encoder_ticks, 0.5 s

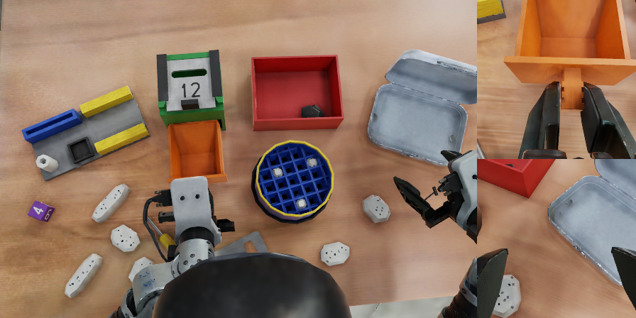R joints -7 -21 -42 -30 -15 51 82, 239 -270 92, 72 34 -60, 42 -91 -2, 82. L joints -8 22 -31 -46 -58 47 74, 230 75 44, 77 2 -64, 5 -100 2, 15. Camera 113 16 689, 25 -1 -97, -4 -100 0
1971,1806,1572,1710,1876,2623,2981,82,1958,2293,1695,1525,1386,2587,2892,15

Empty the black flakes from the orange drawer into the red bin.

1971,1806,1572,1710,1876,2623,2981,82,1967,2295,1681,1527,1389,2581,2889,0
